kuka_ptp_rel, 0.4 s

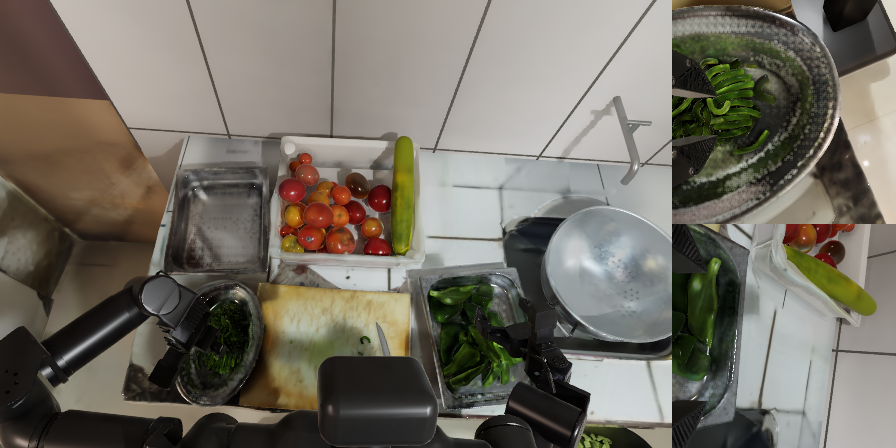R joints 20 -9 -30 -154 10 68 52, 381 -336 150, 80 21 -56, 26 -97 2, 103. L joints -124 88 -137 -123 -51 -68 -47, 235 356 55, 0 0 -100, 34 94 0, 36. Camera 4 47 1186, 48 2 -88, 7 -100 2

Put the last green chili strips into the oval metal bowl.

L: PTP_REL {A1 -1.91, A2 0.92, A3 1.38, A4 0.16, A5 6.29, A6 -2.98, A7 -5.24}
L: GRIP(102.9)
